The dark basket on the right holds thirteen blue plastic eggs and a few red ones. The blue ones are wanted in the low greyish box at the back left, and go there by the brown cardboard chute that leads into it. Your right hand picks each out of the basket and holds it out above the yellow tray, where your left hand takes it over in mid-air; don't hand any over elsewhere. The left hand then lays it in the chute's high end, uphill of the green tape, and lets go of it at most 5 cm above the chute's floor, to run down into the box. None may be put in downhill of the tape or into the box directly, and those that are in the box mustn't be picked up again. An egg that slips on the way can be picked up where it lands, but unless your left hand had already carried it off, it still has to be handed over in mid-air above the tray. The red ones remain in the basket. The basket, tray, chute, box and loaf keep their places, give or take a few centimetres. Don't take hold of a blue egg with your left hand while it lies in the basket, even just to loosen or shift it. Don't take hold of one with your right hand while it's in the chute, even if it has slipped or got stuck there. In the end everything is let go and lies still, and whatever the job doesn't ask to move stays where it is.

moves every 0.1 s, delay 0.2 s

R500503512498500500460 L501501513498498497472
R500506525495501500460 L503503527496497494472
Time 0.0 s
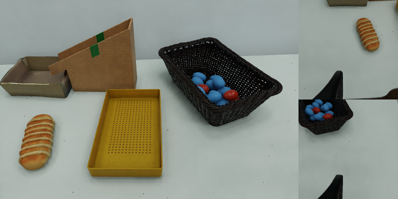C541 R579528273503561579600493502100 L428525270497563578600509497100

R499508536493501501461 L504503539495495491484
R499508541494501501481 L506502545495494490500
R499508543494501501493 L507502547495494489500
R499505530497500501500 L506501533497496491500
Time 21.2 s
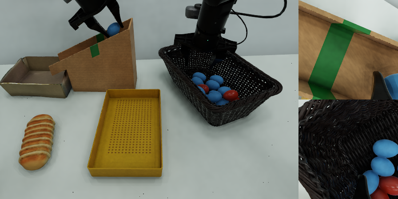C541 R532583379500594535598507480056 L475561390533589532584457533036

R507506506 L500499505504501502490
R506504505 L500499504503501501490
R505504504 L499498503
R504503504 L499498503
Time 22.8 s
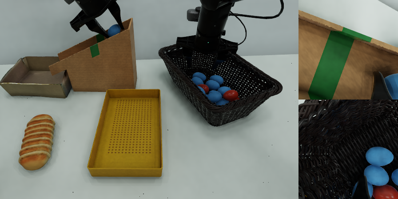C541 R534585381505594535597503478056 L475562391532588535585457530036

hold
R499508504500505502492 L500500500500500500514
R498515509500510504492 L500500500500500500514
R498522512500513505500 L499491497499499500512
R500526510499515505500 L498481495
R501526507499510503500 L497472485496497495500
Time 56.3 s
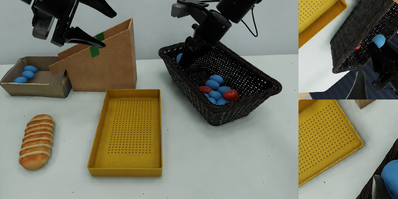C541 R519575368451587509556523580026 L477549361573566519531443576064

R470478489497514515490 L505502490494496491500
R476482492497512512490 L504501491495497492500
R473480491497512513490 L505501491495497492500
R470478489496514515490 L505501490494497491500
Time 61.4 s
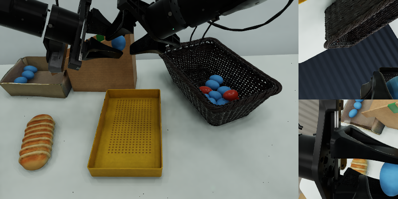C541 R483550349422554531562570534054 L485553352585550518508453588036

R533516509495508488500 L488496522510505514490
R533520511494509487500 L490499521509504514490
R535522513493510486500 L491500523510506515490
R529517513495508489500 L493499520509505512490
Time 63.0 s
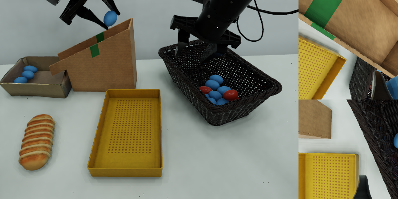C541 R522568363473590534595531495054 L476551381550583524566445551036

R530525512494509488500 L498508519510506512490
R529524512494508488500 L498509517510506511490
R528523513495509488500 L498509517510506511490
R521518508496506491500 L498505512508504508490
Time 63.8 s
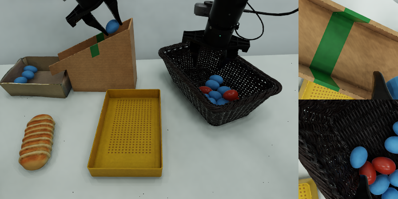C541 R535578370497596528597509480054 L475558388535589529583456536036

R515513503497504494500 L500500510506501502490
R514511504497504495500 L500499510506501501490
R513511504497504495500 L500501509506500502490
R513511503497504495500 L500502509506500502490
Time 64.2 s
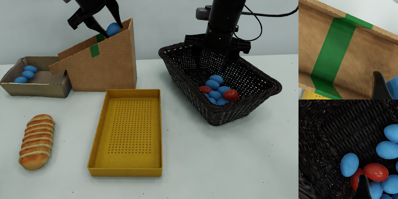C541 R538581372503596526597504476054 L475560389533589530584458533036

R512510502498503495500 L500501508505500501490
R510509501498503496500 L500498508504500501490
R508507500499502497500 L500496507504500500490
R507505500 L500496507504500500490
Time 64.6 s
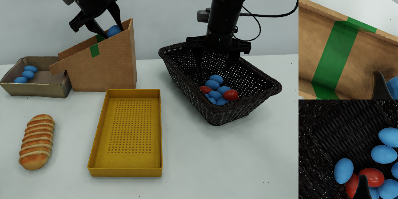C541 R540583373507597524596500474054 L475562390532589532585459532036

R507505500 L500495506504500500490
R506505500 L500495506504500500490
R505505499 L500496505503500500490
R504503499 L500496503
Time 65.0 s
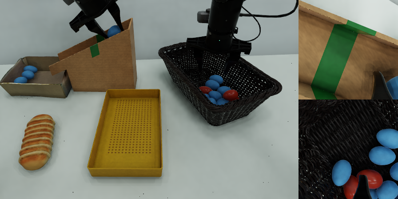C541 R540584373508597524596498473054 L475562390532589533585458531036

R502501500 L500497502
L500498502
L500498501
L500498501
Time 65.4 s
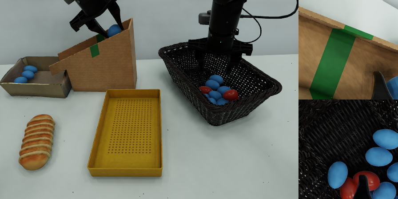C541 R542584373510597523596497472054 L475562391531589534585458531036

L500498501
hold
hold
hold
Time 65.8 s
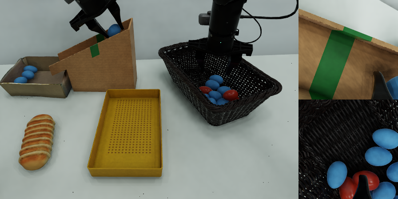C541 R542585373510597523596497472054 L475562391531588534585458530036

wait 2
R500509503500495499495 L500501499500500500514
R500517505499490498495 L500501499500500500514
R501524508499486497500 L499492496499500500512
R500526509499484497500 L498481494499499499500
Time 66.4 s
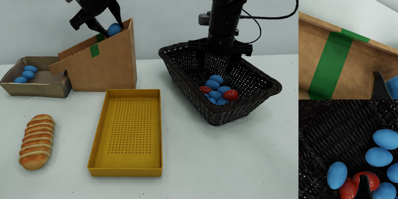C541 R542586373510597523596496474051 L475561392532588535585458530042

R499523510500489498500 L497472485496497495500
R498519509501494500500 L497469479494496492500
R498515508502497501500 L497473477493495490500
R498508506 L497484484494496492500
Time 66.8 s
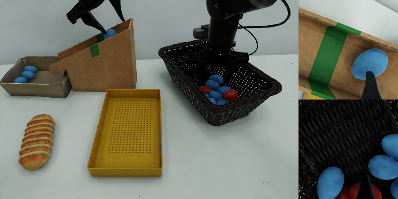C541 R543594375511597522599492487050 L475555389533588534585457531048

R498507506 L497491485494496493500
R498506506 L499494484494496494500
R498506506 L499495483494496494500
R498506505 L499494487496496494500
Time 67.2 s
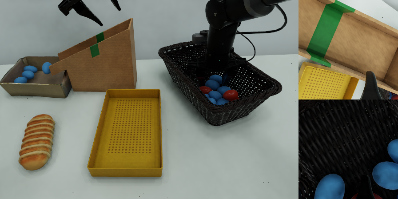C541 R543598376510597522599492488050 L474549384538587531580452536048

R499505505 L499494491497496495500
R498504505 L498495493497496495500
R498503504 L499495493497496496500
R498503504 L499495493498497496500
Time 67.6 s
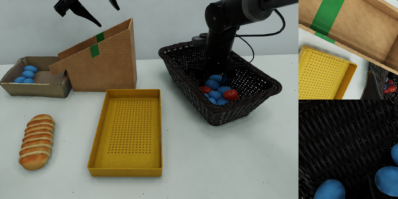C541 R543600376510597522599492488050 L474547379541587528577451540048

R498503505 L499495493498497496500
R498502504 L499497496499497496500
R498501504 L498498499499497497500
R498501503 L498499501499498498500
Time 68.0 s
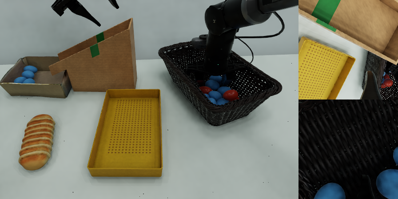C541 R543601377510597522599492488050 L475546377543586527575449543048

R498500503 L498500501
R498500502
R498500502
R499501502
hold
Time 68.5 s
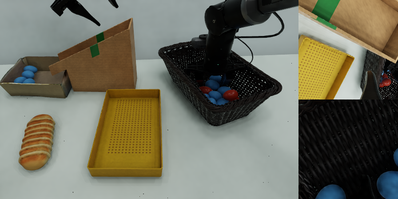C541 R543601377510597523599493489050 L474546376543586527574449544048

hold
hold
hold
hold
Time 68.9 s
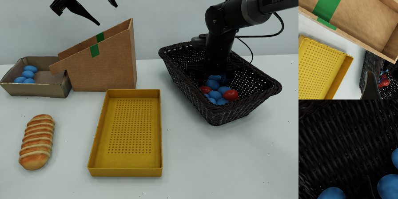C541 R543601378509597524599493489050 L474545377544586527573448544048

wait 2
R500500499499500500492 L501502494497498496516
R500500499500500500492 L502503489494496491516
R500500499500500500485 L502504484492494488509
R501500499500501500485 L503502485492493487500
R500492497499501500485 L503500486493493487500
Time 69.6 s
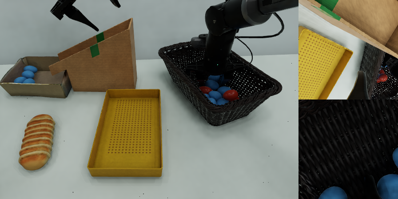C541 R543602378509597524599494489040 L475547374548584524569447549063

R500485495499501500485 L503500486493493487500
R497471493501499503492 L503500486493493488500
R493458493502497507492 L504500486494494488500
R492461497504496508492 L502499490496495492500
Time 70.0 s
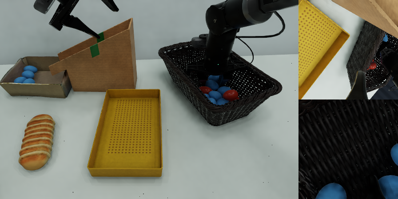C541 R543600376509597523599493489036 L475548368558579520556444561064

R485461498505495511490 L502499492497496492500
R479463494506494513490 L502500492496496492500
R476465492506494514490 L502501491496496492500
R469465491507493515490 L502501490496496492500
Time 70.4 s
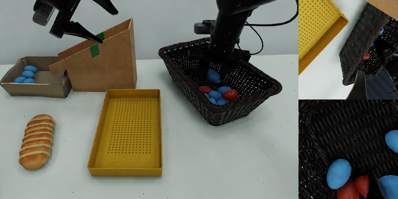C541 R540589374500597524600502493036 L477549364565574519545443568064

R466467490507493515490 L502501489496496492500
R465470489506493515490 L503500490496496492500
R462471488507493515490 L503501490495495492500
R459472487507492516490 L503501490495495491500
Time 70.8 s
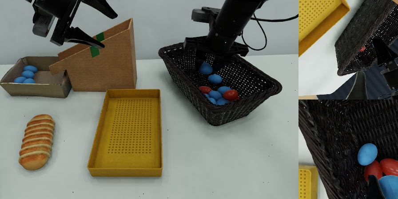C541 R532581369482594528598518500036 L477549361571568518536443574064

R460473487507493515490 L503501490495496492500
R459473487507493515490 L503501490496496492500
R459473486507493515490 L504501489495496491500
R460474487507493515490 L505501489495496491500
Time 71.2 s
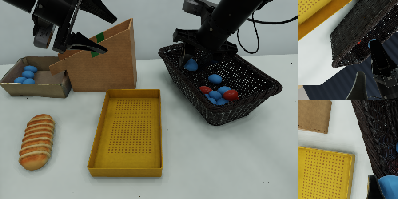C541 R520574364465589530594534508036 L478550358576563518526446580064

R460474487507493515490 L505502489495496491500
R459474486507493516490 L506502489495496491500
R461474486507493515490 L506501489495497491500
R461474486507493515490 L508501490495497491500
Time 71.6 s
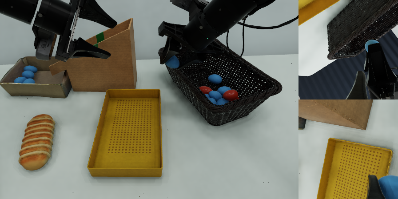C541 R508568359449580531586549517036 L480552355580557519516449585064

R461473486506493515490 L509502490495497491500
R463474487506493514490 L509502490495498491500
R473479490505495511490 L508502491497499494500
R476481490504495509490 L508503493498501496500
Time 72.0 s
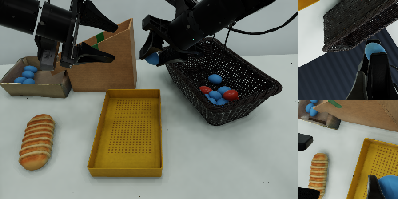C541 R496562355435569532576560525036 L481553353583551521506453588064

R478481490503495508490 L509504493499502498500
R479481491503495507490 L509504494
R480482490502496506490 L509504494
R482483491502496506490 L507505494
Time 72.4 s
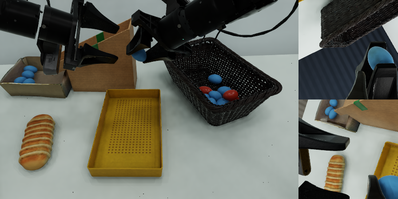C541 R490559353429563532570565529036 L482553352585548522503454589064

R484484492502496505490 L506505495
R486485493502496505490 L506505495
R487485493502497505490 L506506495
R487485494502497505490 L506506495
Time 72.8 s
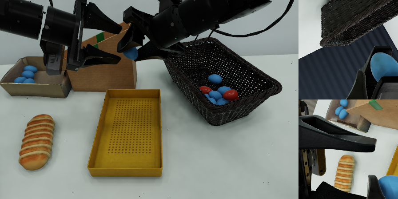C541 R486557351426559531567568531036 L484553352585548522503454589064

R487486494502497505490 L505506495
R489487494502497504490 L505505496
R492489495501497503490 L504505496
R493490496501497502490 L503505496
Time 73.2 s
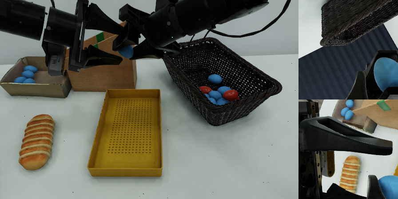C541 R484555351424557531564569532036 L485553352586547521503454589064

R494491496501498502490 L503505496
R494491496501498502490 L503505496
R494491496501498502490 L503504496
R495491497501498502490 L502503498
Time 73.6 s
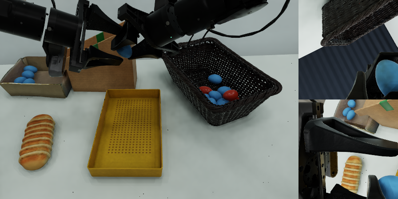C541 R483555350423556531564570532036 L485553351586547521503454589064

R496493498
R498496500
R499498501
R499498501
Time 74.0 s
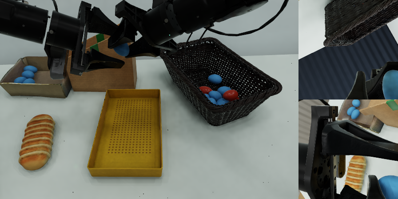C541 R482553349422555529562570534036 L486554350586548520504455589064

hold
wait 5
L500499500500500500460
L500499500500500500460
L500499500500500500460
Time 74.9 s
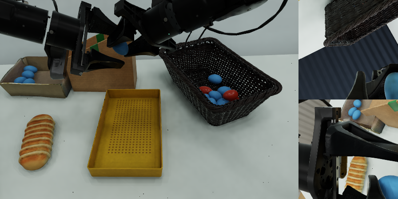C541 R482553349422555530562571534036 L486554350586548520504455589057

L500499500500500500469
L500500500500500500475
L500500500500500500475
L500500500500500500475
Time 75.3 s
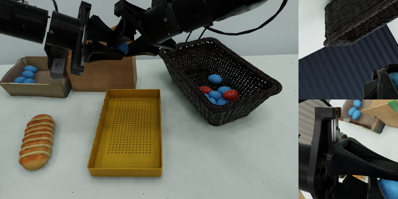C541 R482553349422555530562571534036 L486554350586548520504455589026

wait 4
R501500500500500500514
R502499499500500500510
R506496498500500500505 L497498500501501501490
R510495497 L495497501502501502490
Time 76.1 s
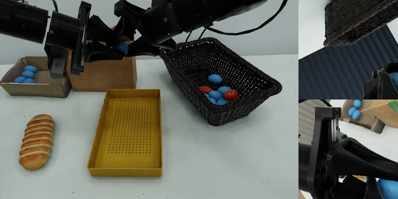C541 R482552350422555530562571534043 L486554350586548520504455589026

R519495494497504498500 L492494506505503506490
R527494494495507497500 L488492512507505510490
R534502499491514495500 L487490518509506513490
R538512505489519493500 L487490520510507514490
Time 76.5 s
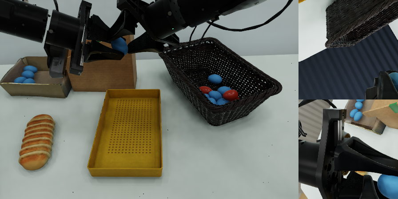C541 R484549348422554531562571534045 L485554351585550519508453588026

R539520510487522492500 L488492521510507514490
R539523511487523492500 L489494521510506514490
R539523512487523492500 L490497521509506514490
R539524512487523492500 L491499520509506514490
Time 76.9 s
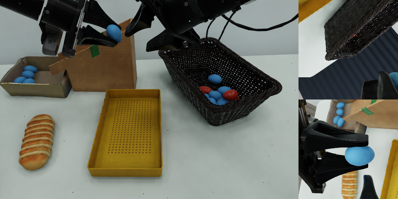C541 R493549349431561538570570514045 L482550358579559519521446581026

R539524513487523492500 L493500521509507515490
R539524513487523492500 L494500521509507515490
R538522515488524492500 L494500521509507514490
R537522517489524492500 L494500520509507514490
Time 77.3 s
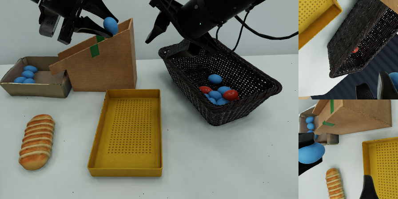C541 R503555352445572542575565487045 L479550365571568520536442573026

R536524517489524492500 L495501519508508514490
R536526517488524492500 L495502519508508514490
R536526515488523493500 L495502519508508514490
R536527513487523493500 L495503519508507514490
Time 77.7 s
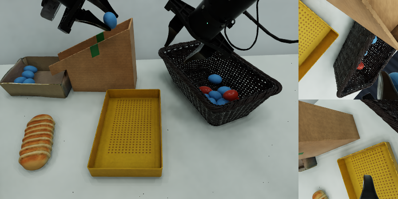C541 R514560356463582544574555461045 L477549373562576522550441563026

R536527512487523493500 L495504520509507514490
R535527512487523492500 L495505520509507514490
R535527512487523492500 L496507520509507514490
R535527512487522492500 L496507519509507514490
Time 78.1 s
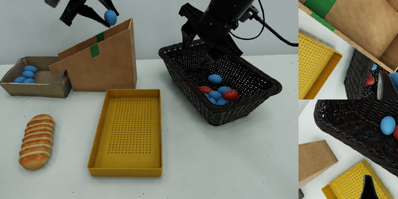C541 R523566360479589540564543437045 L476550380552581525563443553026

R535527511487522492500 L496510518509507515490
R535528510487522492500 L496511518509507515490
R526522506491516494500 L496508512506505511490
R525521505491515494500 L496509509506505509490
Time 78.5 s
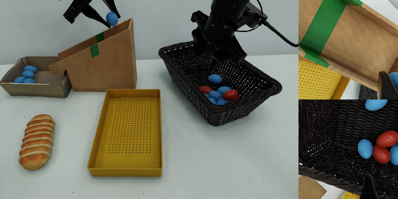C541 R532572365494595531550529418045 L476553386542586529575449542026

R523519505492514495500 L497509508506505509490
R523519506492514495500 L497508509507505509490
R520516502493510495500 L498505509506503507490
R518515501494509495500 L498503508505501504490
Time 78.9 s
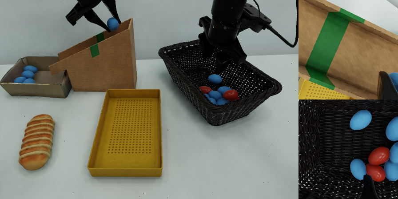C541 R538576368503597523537520410045 L475557388536588531582455535026

R516515502495508496500 L498502507504501503490
R516515502495508496500 L498502507504500502490
R516515502495508496500 L498504506503501502490
R516514501495508496500 L499504506503501502490
